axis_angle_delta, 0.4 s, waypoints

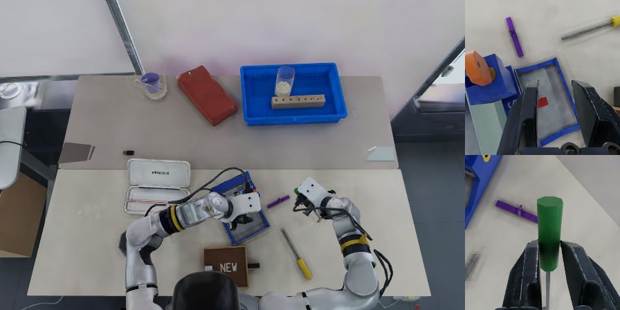R 308 -274 111, 49 36 -79, 71 -69 12, 15. L 262 -114 138, 4 -64 -77, -100 -6 0, 26. Camera 36 -45 1039, 42 -3 -91, -7 -100 0

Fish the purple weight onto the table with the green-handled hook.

right position: -2.3 -1.9 -4.2; rotation: -0.67 0.66 0.33 34.9; gripper: 0.0
left gripper: 2.6
